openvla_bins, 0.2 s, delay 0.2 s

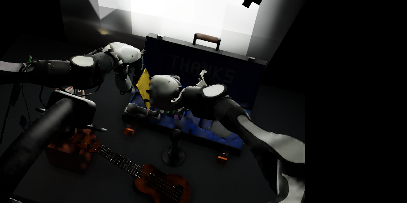R 68 -9 1116, 7 49 87, -91 -33 26, 31, tips -48 -100 66, -48 -43 71, -30 -74 2, -42 -74 -12, -52 -71 -29. L -55 -45 1092, 37 67 64, 34 -74 58, 16, tips 12 -90 76, 12 -47 77, 18 -73 14, 36 -72 6, 55 -70 -2. Camera 938, 0 -64 -77

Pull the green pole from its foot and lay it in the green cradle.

141 132 115 114 121 152 106 128 128 128 128 128 128 128 128 128 128 128 128 128 128 128 146 130 119 131 123 133 0 128 128 128 128 128 128 128 128 128 128 128 128 128 128 128
